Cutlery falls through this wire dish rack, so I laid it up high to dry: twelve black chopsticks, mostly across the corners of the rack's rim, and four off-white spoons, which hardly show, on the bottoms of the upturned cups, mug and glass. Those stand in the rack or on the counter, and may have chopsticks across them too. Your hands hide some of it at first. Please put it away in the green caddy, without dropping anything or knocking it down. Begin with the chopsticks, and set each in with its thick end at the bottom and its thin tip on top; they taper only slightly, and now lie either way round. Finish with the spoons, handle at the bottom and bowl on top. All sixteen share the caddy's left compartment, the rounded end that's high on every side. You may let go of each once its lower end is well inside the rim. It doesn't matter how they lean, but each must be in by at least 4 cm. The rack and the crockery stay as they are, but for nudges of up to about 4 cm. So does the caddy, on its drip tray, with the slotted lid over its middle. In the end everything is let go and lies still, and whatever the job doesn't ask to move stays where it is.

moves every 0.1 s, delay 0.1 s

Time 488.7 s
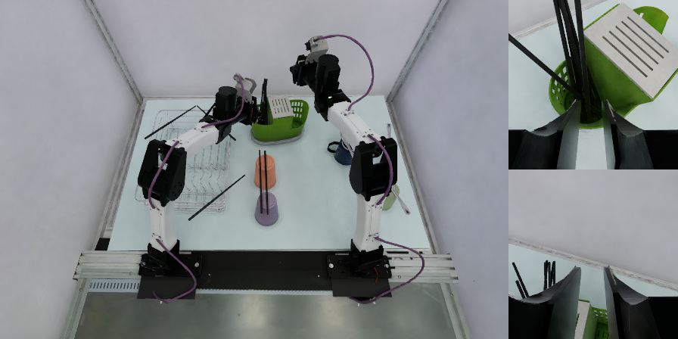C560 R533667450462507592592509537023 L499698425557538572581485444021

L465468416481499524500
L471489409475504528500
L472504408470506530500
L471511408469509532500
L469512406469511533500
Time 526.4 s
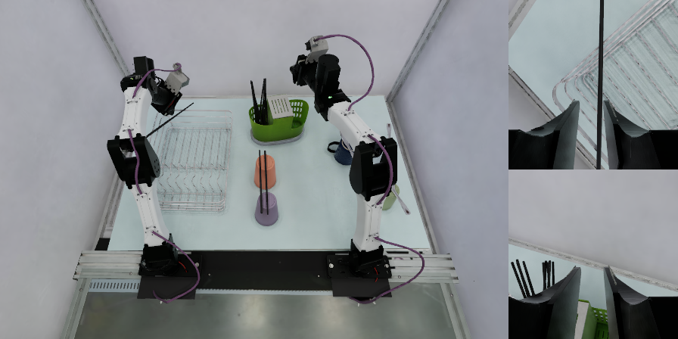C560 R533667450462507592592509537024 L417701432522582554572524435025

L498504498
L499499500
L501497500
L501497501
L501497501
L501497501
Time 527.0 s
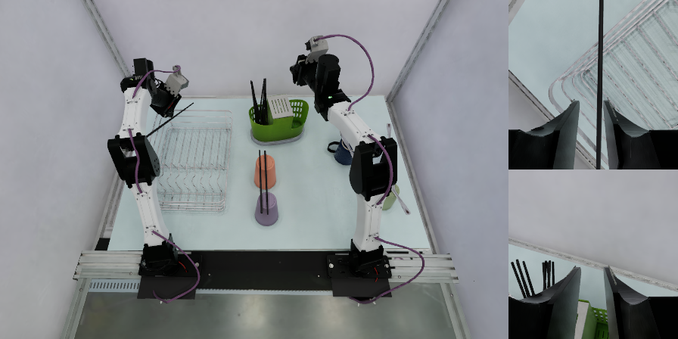C560 R533667450462507592592509537024 L416703431521583552572522435025

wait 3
L503503501
L506507502499501499500
L506515502497501499500
L505524502495501499500
L505529502494501499500
L504530501494501499500
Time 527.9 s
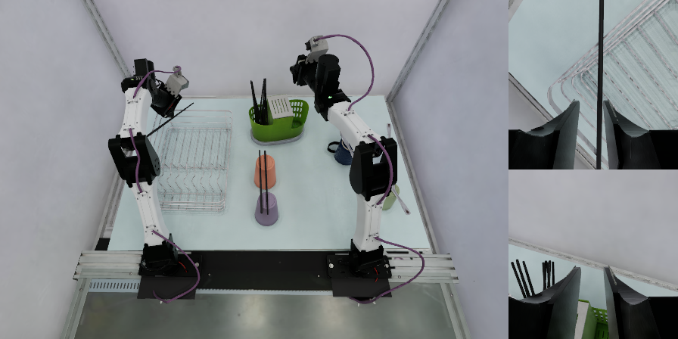C560 R533667450462507592592509537024 L416704432521583551572522434025

L504523501495501499500
L504517500497501499500
L504511500
L504507500
L504506500
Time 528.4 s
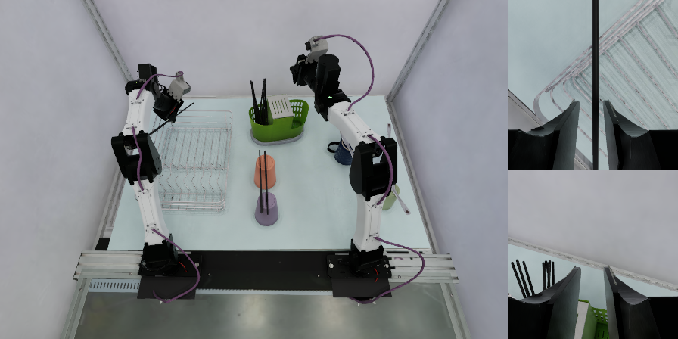C560 R533667450462507592592509537024 L416712432522586547572517433025

L504507500
L504507500
L504506500
L504506500
L504506500
L503506500
L502506499
L501504500
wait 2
L501498501
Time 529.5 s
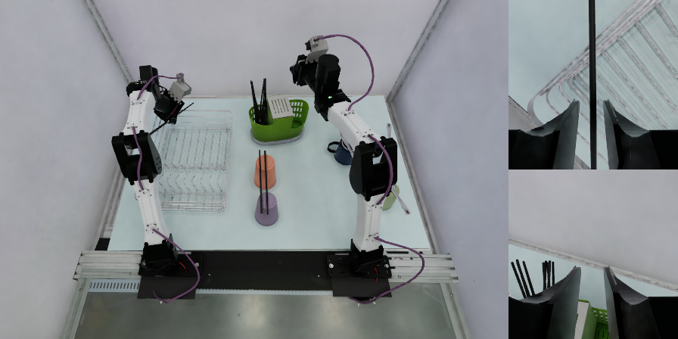C560 R533667450462507592592509537024 L416714431523586545572516433025

L501497501
L500497500
L500497500
L500497500
L500497500
L500497500
L499497500
L500498500500500500475
L500498500500500500475
L500498500500500500484
L500498500500500500495
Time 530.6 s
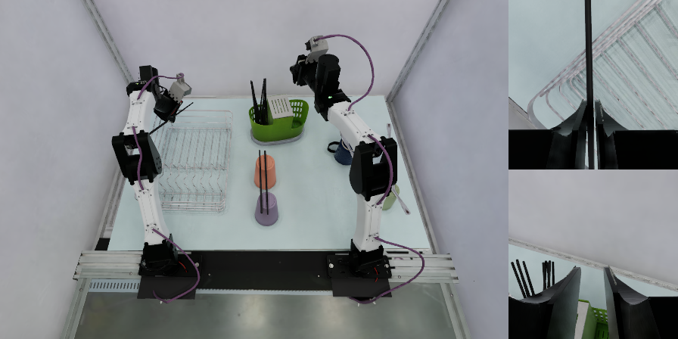C560 R533667450462507592592509537024 L416714432523586545572516433006

L500498500500500500495
L500498500500500500495
L500495500
L500493500501500500495
L501481499503498499495
L502470498505495497495
L516448498509490491495
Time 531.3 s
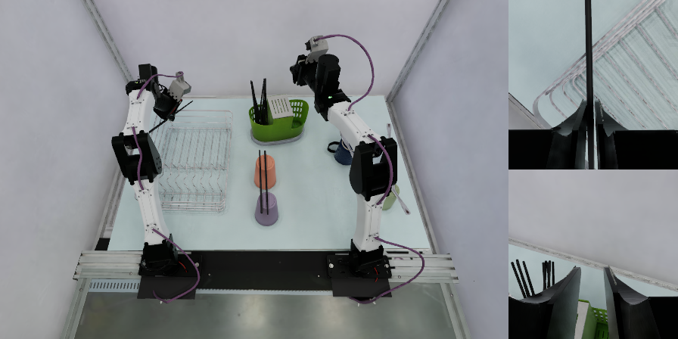C560 R533667450462507592592509537024 L416712432523586546572517433006

L529426499513486486495
L551406504518482477495
L569397510522480470495
L581398517525480462495
L584407522525480456495
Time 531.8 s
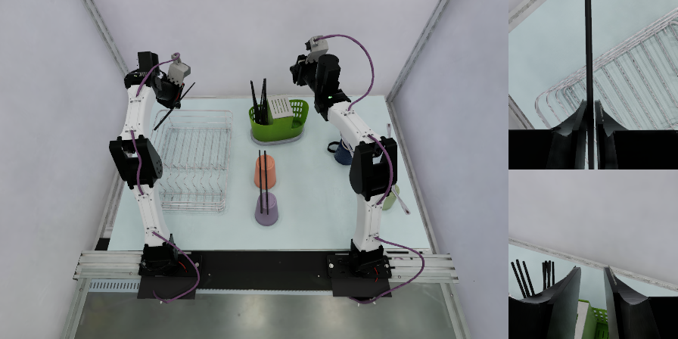C560 R533667450462507592592509537024 L430691433529573561585510448006

L581419521524483451495
L577424523525485448495
L572425518526490448495
L569419515529494448495
L565416507533501452495
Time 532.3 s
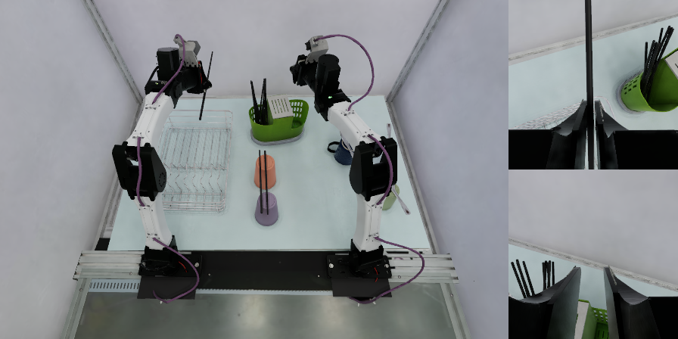C560 R533667450462507592592509537024 L457674438544543579590477462006

L562415499536506456495
L558422488540512465495
L554429479543516472495
L549446472545518481495
L545466470545518488495
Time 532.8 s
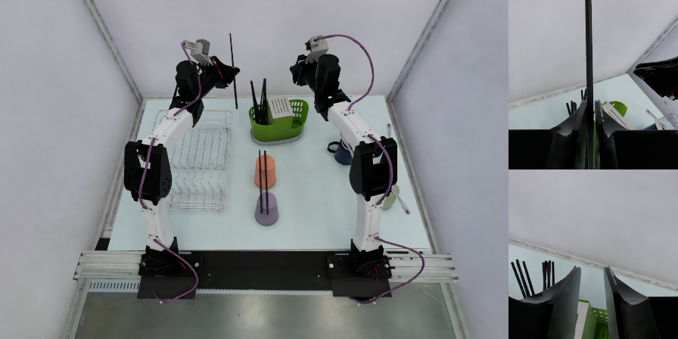C560 R533667450462507592592509537024 L483659440559494580570455445006

L539498474538515495495
L535522479530512499495
L524531486520508500495
L515530492514504501495
L506519495509501500495
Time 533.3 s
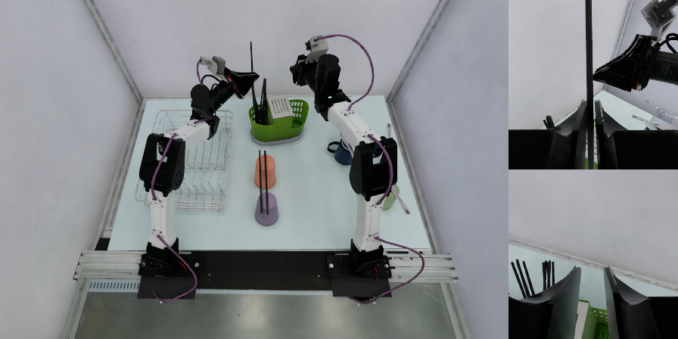C560 R533667450462507592592509537024 L500660433574462556552478417006

L501512497505499499495
L500506498503499499495
L500506499
L500508500
L500508500
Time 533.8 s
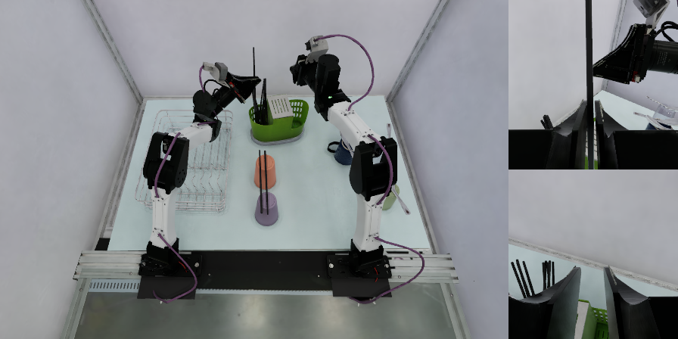C560 R533667450462507592592509537024 L501662432575459552550484415006

L500508501
L499509501
L499508501
L499507501
L500503502
